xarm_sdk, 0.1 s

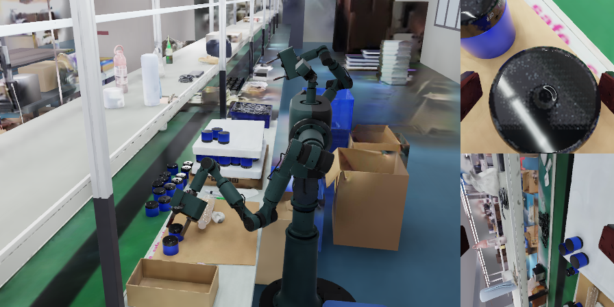R 186 -487 517, 92 0 -40, -40 1 -92, 86. L 497 392 49, 36 48 -80, 80 -61 -1, 76. Camera 86 1829 897, 13 -93 -34, -99 -14 0
right.set_servo_cartesian([185.7, -487.2, 517.2, -113.7, 0.6, -90.1])
right.set_gripper_position(850)
left.set_servo_cartesian([497.1, 392.2, 49.2, -179.6, -37.1, 52.4])
left.set_gripper_position(749)

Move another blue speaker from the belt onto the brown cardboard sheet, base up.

right.set_servo_cartesian([185.7, -487.0, 516.9, -113.7, 0.7, -90.1])
left.set_servo_cartesian([497.0, 392.0, 63.2, -179.9, -37.1, 52.3])
left.set_gripper_position(754)
